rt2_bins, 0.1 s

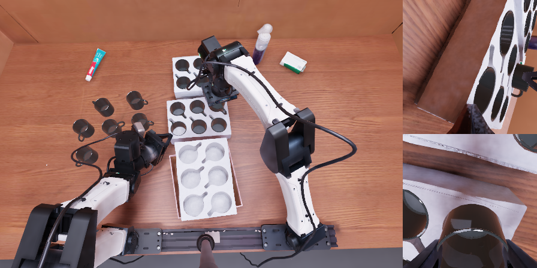R 430 -32 90, 5 4 -100, 31 -95 -2, 47. L 313 130 66, 65 -54 -53, 40 -35 85, 0. Camera 64 30 795, 33 -1 -94, -2 -100 0

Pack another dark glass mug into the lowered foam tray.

0 128 128 126 128 128 128 153 128 128 128 128 128 128 255
